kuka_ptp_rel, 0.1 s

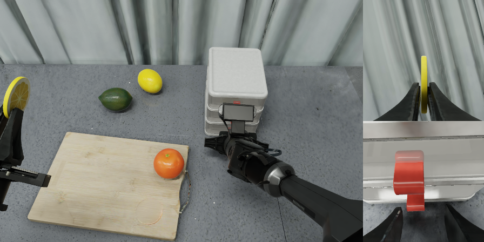R joints 30 111 -71 -54 25 78, 449 -115 21, 71 -5 -70, -5 -100 2, 36. L joints -1 40 -34 34 -29 -24, 247 233 348, 89 -21 39, -13 -96 -23, 5. Camera 2 4 653, 62 2 -78, 3 -100 0

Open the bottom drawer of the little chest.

R: PTP_REL {A1 -0.04, A2 -0.06, A3 0.18, A4 0.00, A5 -0.23, A6 0.07}
R: GRIP(27.9)
L: GRIP(0.7)
